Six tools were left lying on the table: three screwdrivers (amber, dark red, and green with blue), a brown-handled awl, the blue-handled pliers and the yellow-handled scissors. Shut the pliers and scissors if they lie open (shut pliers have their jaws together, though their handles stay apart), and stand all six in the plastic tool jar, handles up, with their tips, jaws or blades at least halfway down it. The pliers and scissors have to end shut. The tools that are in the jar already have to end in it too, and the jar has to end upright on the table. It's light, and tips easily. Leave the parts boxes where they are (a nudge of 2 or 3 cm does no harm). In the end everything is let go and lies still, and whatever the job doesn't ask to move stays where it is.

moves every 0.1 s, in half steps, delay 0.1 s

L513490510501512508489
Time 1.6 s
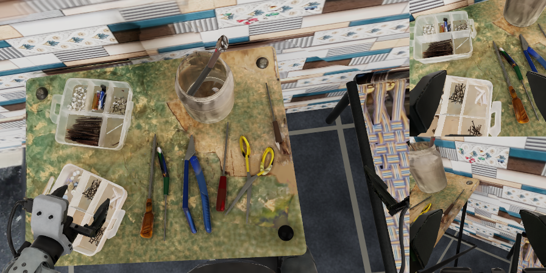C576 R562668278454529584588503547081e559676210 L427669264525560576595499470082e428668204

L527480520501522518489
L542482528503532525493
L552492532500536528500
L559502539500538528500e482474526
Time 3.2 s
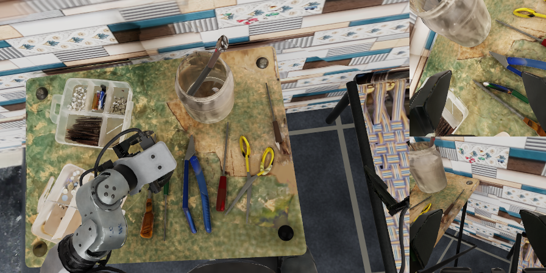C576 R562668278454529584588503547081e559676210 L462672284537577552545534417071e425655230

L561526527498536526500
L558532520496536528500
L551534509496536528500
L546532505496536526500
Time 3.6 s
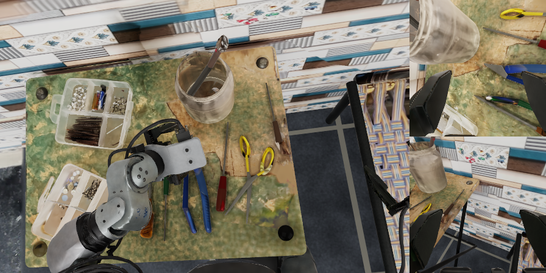C576 R562668278454529584588503547081e559676210 L473677287535583542521537410071e429652239

L541530498496538526500
L537526495497538524500
L528524488499538524500
L523522483499540524500
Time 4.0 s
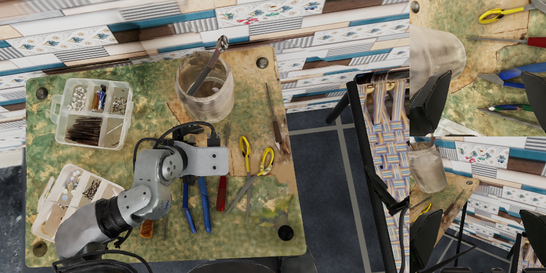C576 R562668278454529584588503547081e559676210 L480684286531590530494534406071e433650244

L518520474499540524500
L514518470499540522500
L507516463499542520500
L504514458499544520500
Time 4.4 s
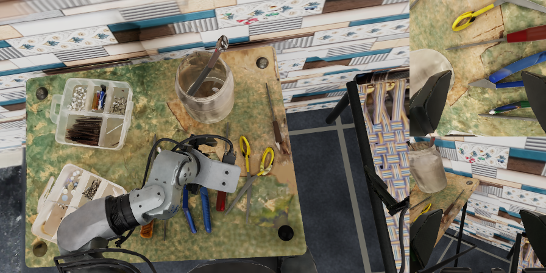C576 R562668278454529584588503547081e559676210 L483690280524595520468527409071e434649246

L497512453499544520500
L493510451499544518500
L487508448499544518500
L485508447499546518500
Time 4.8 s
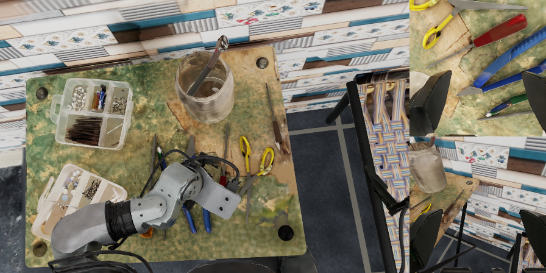C576 R562668278454529584588503547081e559676210 L481694270516598511443518420071e433648244

L485508447500546516500
L484506453500542514500e489476492
L491504466501530510500e492476497
L494502473499528508500
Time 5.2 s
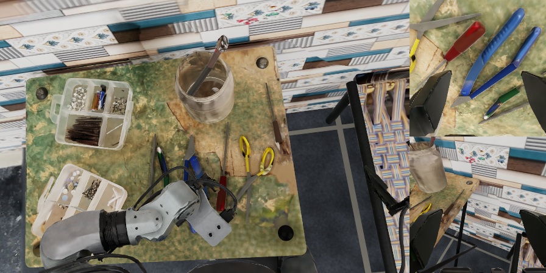C576 R562668278454529584588503547081e559676210 L477696261508599506424510436071e430645242

L494504475497526508500
L493502481499524506500
L494500487503522507500
L497496493503514505500
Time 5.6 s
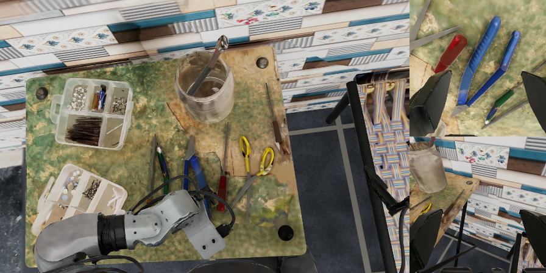C576 R562668278454529584588503547081e559676210 L476697256504600502415505447071e429643242

L499496496503514505500
L498496498503514505500
L497498495503518505500
L497498495501518504500e501482504
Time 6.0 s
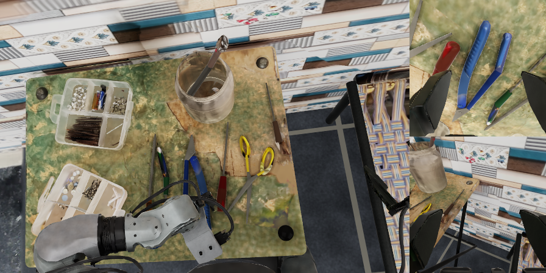C576 R562668278454529584588503547081e559676210 L475698254501600502411502454071e429643241

L497498495501518504500e501480504
L499498496502514502500
L501500494500508500500
L504496503
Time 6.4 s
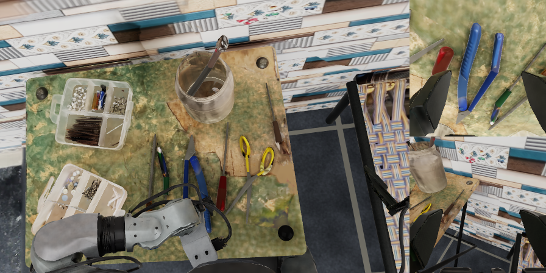C576 R562668278454529584588503547081e559676210 L473698252498600501408499461071e429641242

L503496505
L503494507
L503494507
L503496505
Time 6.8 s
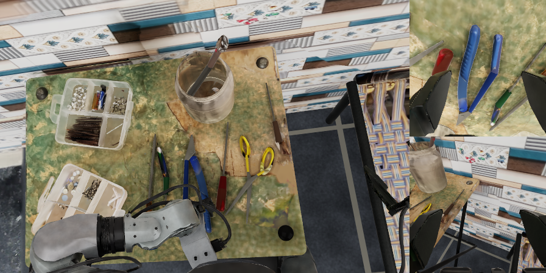C576 R562668278454529584588503547081e559676210 L473698252499600501407499462071e429641242

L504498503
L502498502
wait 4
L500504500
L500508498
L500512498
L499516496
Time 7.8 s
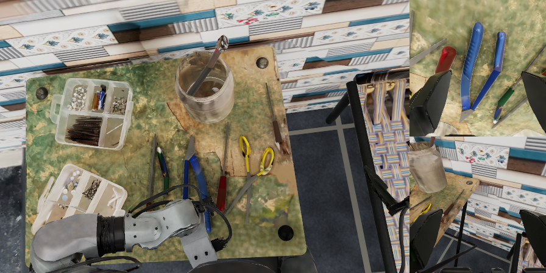C576 R562668278454529584588503547081e559676210 L474698253500600503407501463071e429641242

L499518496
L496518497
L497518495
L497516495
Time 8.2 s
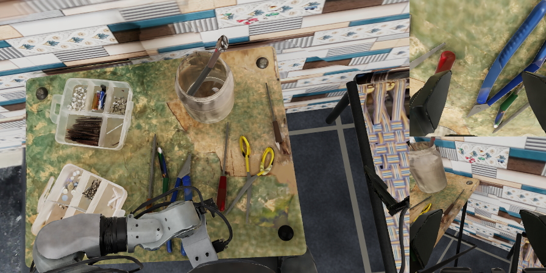C576 R562668278454529584588503547081e559676210 L474700252500600503407501464071e429642242

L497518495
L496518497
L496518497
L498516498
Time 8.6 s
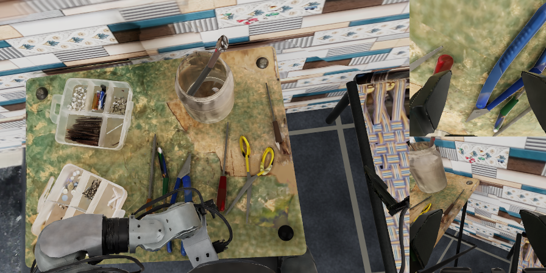C576 R562668278454529584588503547081e559676210 L474703252500600503407501463071e430644242

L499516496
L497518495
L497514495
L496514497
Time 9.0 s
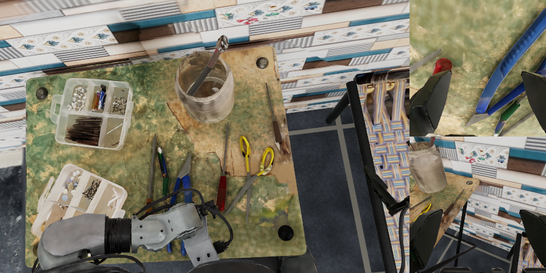C576 R562668278454529584588503547081e559676210 L474705252500600503407501463071e430645242

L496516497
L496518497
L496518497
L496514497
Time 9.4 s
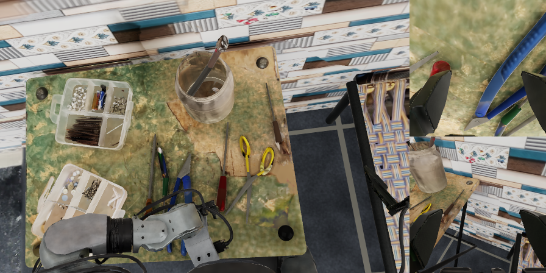C576 R562668278454529584588503547081e559676210 L474707252500600503407501463071e430646242

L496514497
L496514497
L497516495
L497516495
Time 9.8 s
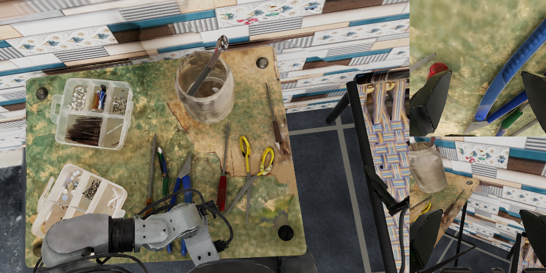C576 R562668278454529584588503547081e559676210 L474709252500600503407501463071e431647242

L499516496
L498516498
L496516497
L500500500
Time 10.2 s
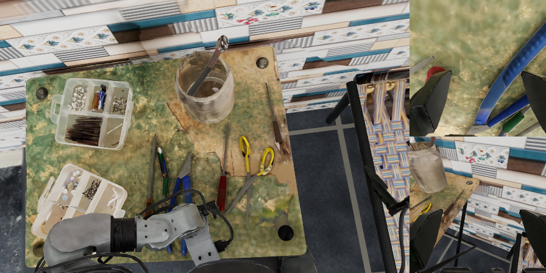C576 R562668278454529584588503547081e559676210 L474710252499600503407501463071e431648243

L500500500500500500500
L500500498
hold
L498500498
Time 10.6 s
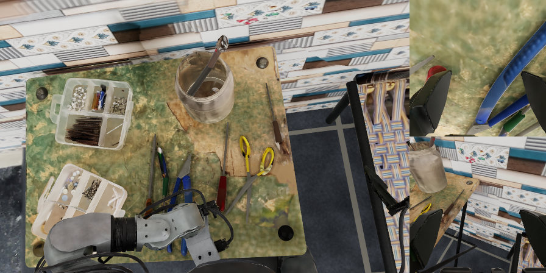C576 R562668278454529584588503547081e559676210 L474710252499600503407501464071e431647243

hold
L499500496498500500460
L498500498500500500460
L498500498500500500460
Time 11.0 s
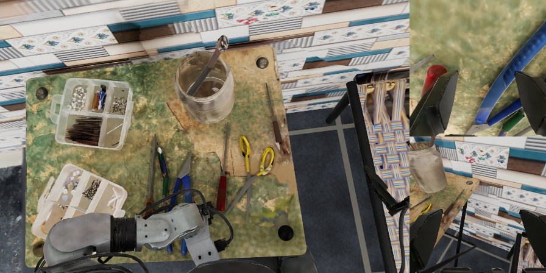C576 R562668278454529584588503547081e559676210 L474710252499600503407501463048e431647243

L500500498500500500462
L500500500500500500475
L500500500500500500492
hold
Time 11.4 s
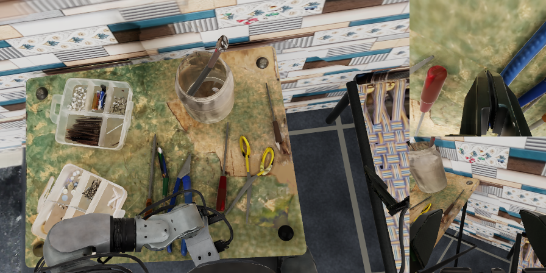C576 R562668278454529584588503547081e559676210 L474710252500600503407501463000e431647242

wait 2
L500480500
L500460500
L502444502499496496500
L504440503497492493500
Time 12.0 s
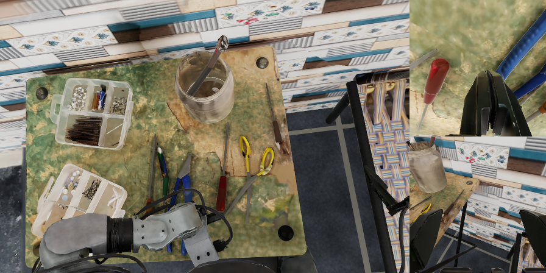C576 R562668278454529584588503547081e559676210 L474706253500600504407501463000e430645242

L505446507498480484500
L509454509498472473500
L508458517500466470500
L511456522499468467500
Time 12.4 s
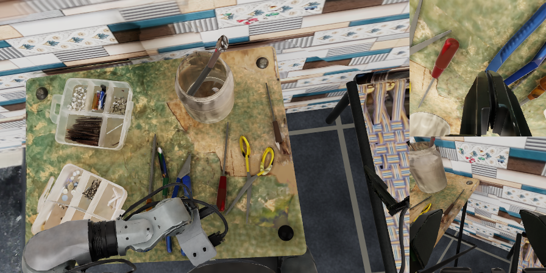C576 R562668278454529584588503547081e559676210 L473697255508600505413510451000e426639238

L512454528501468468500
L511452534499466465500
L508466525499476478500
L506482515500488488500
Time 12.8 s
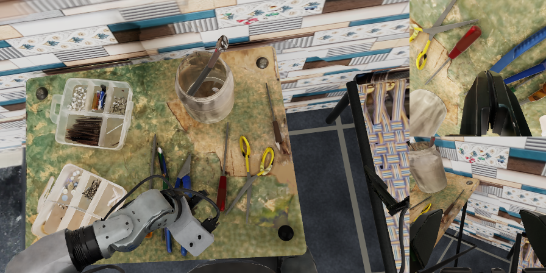C576 R562668278454529584588503547081e559676210 L474689259525597508427524435000e423636232

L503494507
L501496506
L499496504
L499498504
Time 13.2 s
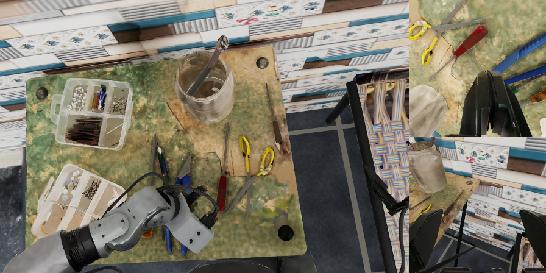C576 R562668278454529584588503547081e559676210 L475688260528596508430526434000e423635231

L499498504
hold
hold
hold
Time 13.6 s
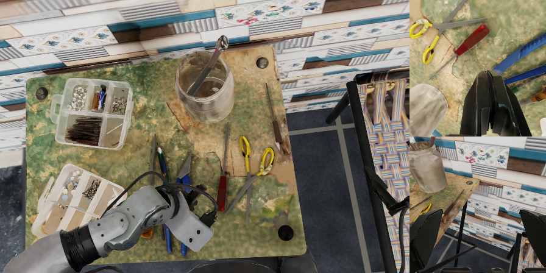C576 R562668278454529584588503547081e559676210 L475688260528596509431526433000e423635232

hold
L485516520503512508530
L468532540504522515530
L452540554505528521521
L444540555503526521505
L449534545501522518500
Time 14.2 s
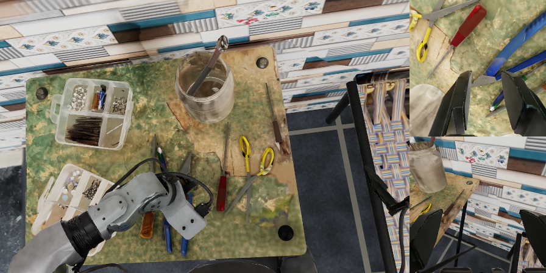C576 R562668278454529584588503547081e559676210 L471692267523597508422523442030e424637234

L447524543499522518500
L450514539498524516500
L452508538498522516500
L457502530498520514500
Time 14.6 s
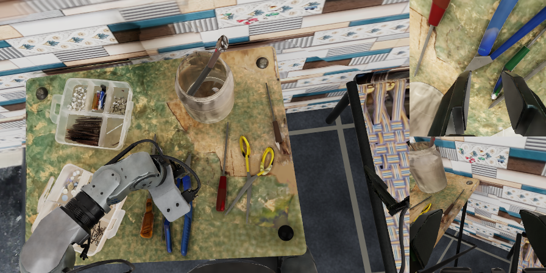C576 R562668278454529584588503547081e559676210 L463696274515599505413515454030e427639239

L464500523498518514500
L471498520498516512500
L476498515499514510500
L480496511499510508500
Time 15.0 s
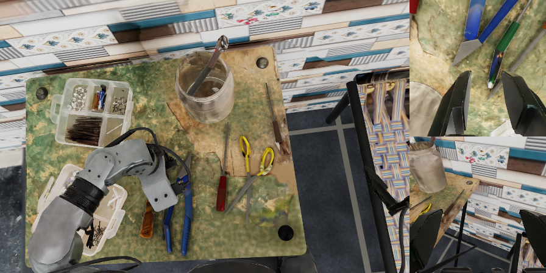C576 R562668278454529584588503547081e559676210 L458697278509600502407509463030e429639242

L484500510499510508500
L486502510499512508500
L486504510499512510500
L485504508499512510500
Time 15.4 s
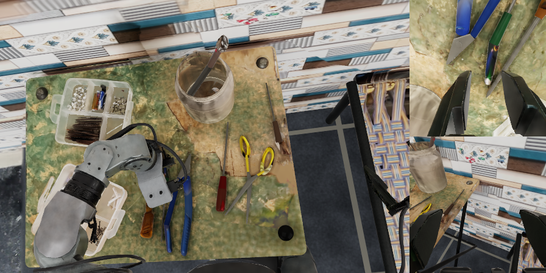C576 R562668278454529584588503547081e559676210 L456698280505600500405505469030e431640244

L485504508499512510500
L489500507499508506500
L493498505501504504500
L497496506
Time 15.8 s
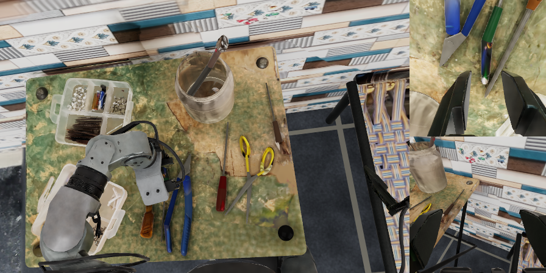C576 R562668278454529584588503547081e559676210 L454699280501600498403501475030e433640246

L499496504
L497496504
L499496504
L497498504
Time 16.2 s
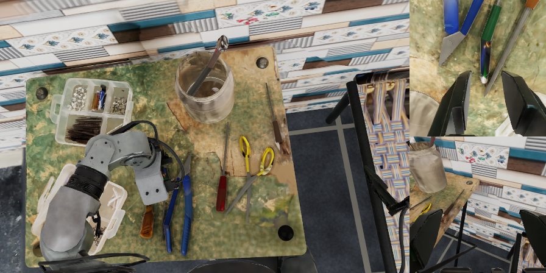C576 R562668278454529584588503547081e559676210 L453698281500600499403500475030e433640246

L500498502
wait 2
L500504500
L502508500
L502512498
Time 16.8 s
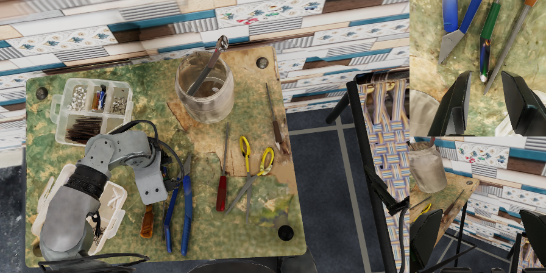C576 R562668278454529584588503547081e559676210 L453698281500600499403500476030e433640246

L501516496
L501516496
L503516496
L503516496
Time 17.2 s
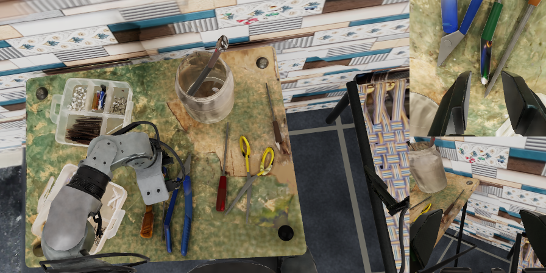C576 R562668278454529584588503547081e559676210 L454700281500600500403500475030e433641246

L501518496
L501518496
L500516498
L500516498
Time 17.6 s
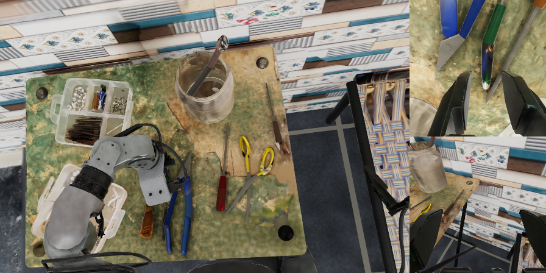C576 R562668278454529584588503547081e559676210 L454703281500600500403500476030e434642246

L500516498
L498516498
L498514498
L498514498
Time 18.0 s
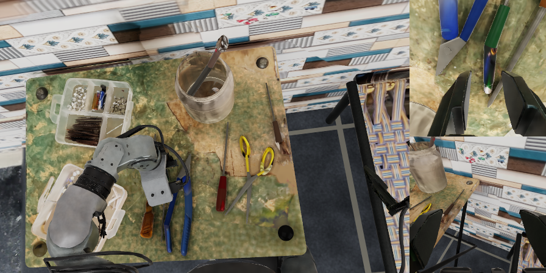C576 R562668278454529584588503547081e559676210 L455705281500600500403500476030e434643247

L498516498
L498516498
L496516497
L496514497
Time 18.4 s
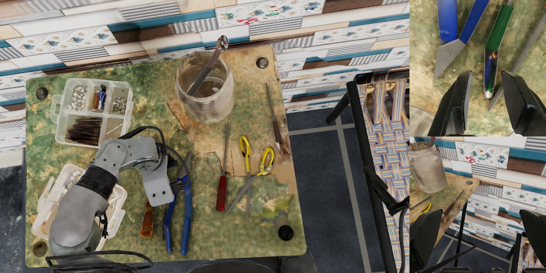C576 R562668278454529584588503547081e559676210 L455707281501600500403500476030e434644247

L498514498
L498514498
L498514498
L496514497
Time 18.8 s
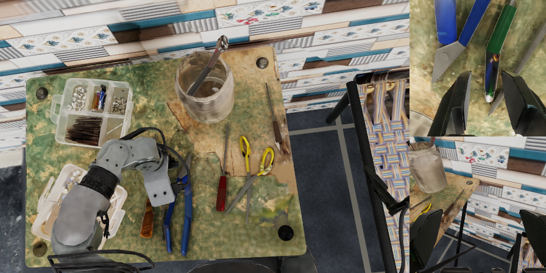C576 R562668278454529584588503547081e559676210 L455709281501600500403501476030e435645247

L496516497
L496516497
L496514497
L496514497
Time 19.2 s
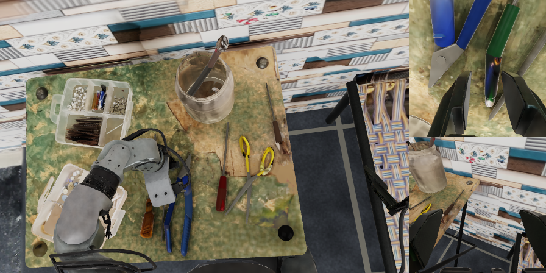C576 R562668278454529584588503547081e559676210 L455711281501600500403501476030e435646247

L498512498
L498512498
L496512497
L496514497
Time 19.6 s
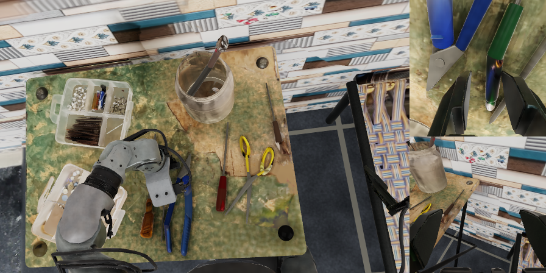C576 R562668278454529584588503547081e559676210 L455712281501600500403501476030e436647248

L496514497
L500500500500500500500
L500500500
hold
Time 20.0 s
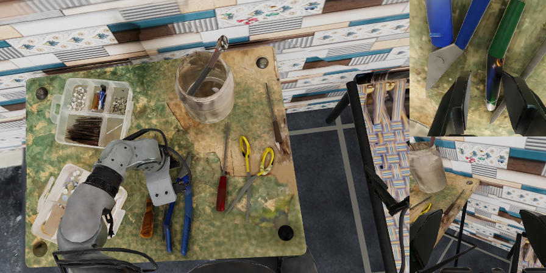C576 R562668278454529584588503547081e559676210 L455712281501600501403501476030e436647248

hold
hold
L499500492498500500470
L498500488496500501470
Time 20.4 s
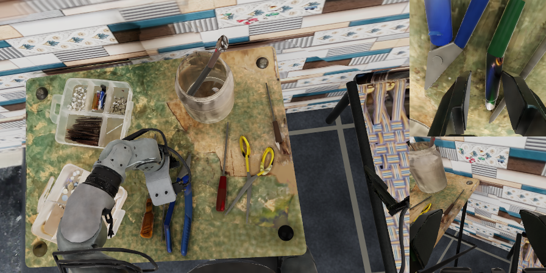C576 R562668278454529584588503547081e559676210 L455712281501600501403501476024e436647248

L499482490496500499484
L499464494496500499488
L500440498500500498488
L506428501505500497488
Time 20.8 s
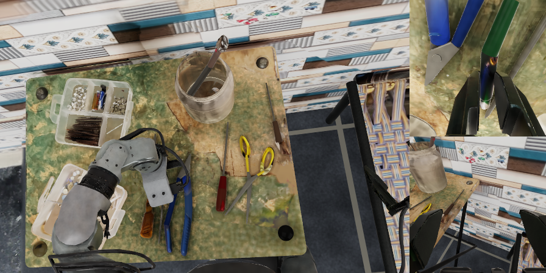C576 R562668278454529584588503547081e559676210 L454708280499600499403499475013e434644247

L509418507518504488490
L512412516529506482490
L512408526537510479490
L519406535541512480490
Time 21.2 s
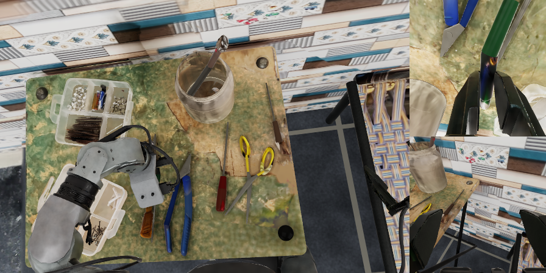C576 R562668278454529584588503547081e559676210 L453694282505599511403507476013e429637242

L516402545541510482490
L515400551541510482490
L513434536528506488490e497496493
L505470519513502494490e498506498
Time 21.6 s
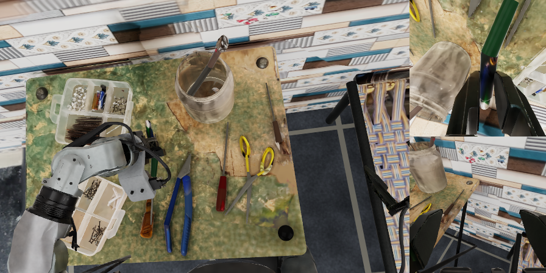C576 R562668278454529584588503547081e559676210 L455678289517593532403522486013e426632238

L501490508
L499490506
L497496504
L499496504
